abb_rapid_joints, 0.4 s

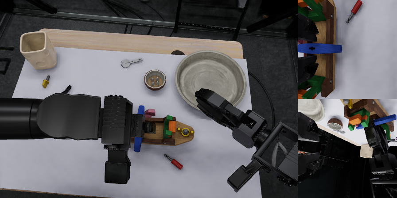R joints -101 -82 133 -139 31 14 -10, 415 -92 203, 62 75 -24, 5 27 96, 26. L joints -86 49 -103 -129 -32 -3 -71, 361 66 82, 25 -14 -96, 2 99 -14, 33. Camera 155 21 759, 41 3 -91, 7 -100 0
T_ROB_R: MoveAbsJ [-101.5,-81.6,133.3,-138.7,31.2,13.8,-10.1], vmax, fine, tool0;
T_ROB_R: g_MoveTo 25.9;
T_ROB_L: MoveAbsJ [-86.5,48.7,-102.8,-129.3,-32.0,-2.7,-70.7], vmax, fine, tool0;
T_ROB_L: g_MoveTo 33.1;

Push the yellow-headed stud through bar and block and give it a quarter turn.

T_ROB_R: g_MoveTo 25.4;
T_ROB_L: MoveAbsJ [-87.5,50.9,-101.6,-131.3,-30.1,-2.5,-71.2], vmax, fine, tool0;
T_ROB_L: g_MoveTo 34.9;
